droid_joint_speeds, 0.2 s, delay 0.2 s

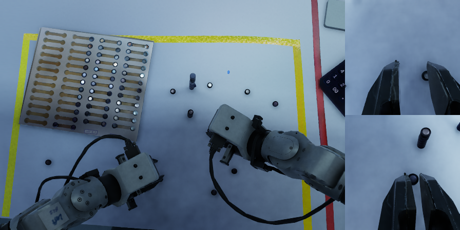R joints -50 -61 72 -14 57 19 7, 251 -57 36, 29 63 -72, 90 -44 -3, 9. L joints -7 59 -36 -41 -33 42 -8, 175 48 30, 33 -64 -69, -88 -47 2, 24. Camera 155 -1 689, 19 3 -98, 3 -100 -3

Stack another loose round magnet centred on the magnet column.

[-0.04, 0.05, -0.01, 0.04, 0.01, 0.04, -0.01, 1.00, 0.12, 0.06, 0.00, -0.04, 0.04, -0.08, 0.02, 0.69]
